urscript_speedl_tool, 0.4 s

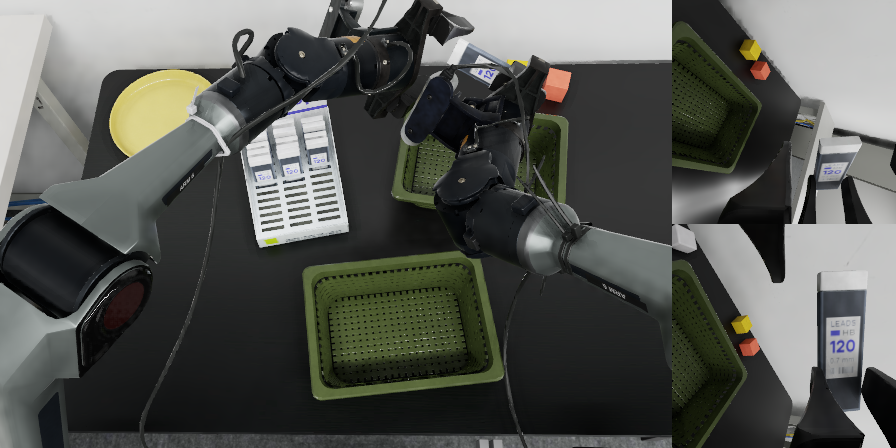R 174 570 428, 31 38 87, 35 -90 26, 32. L 101 557 464, 75 46 47, 37 -89 27, 75. Camera 847, -3 91 42, 100 4 0

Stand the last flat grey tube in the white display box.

speedl(in_tool([0.000, -0.002, 0.001, 0.00, -0.01, -0.01]), a=5) # right
rq_move(200) # right
speedl(in_tool([0.000, 0.001, 0.001, 0.00, 0.00, 0.00]), a=5) # left
rq_move(63) # left
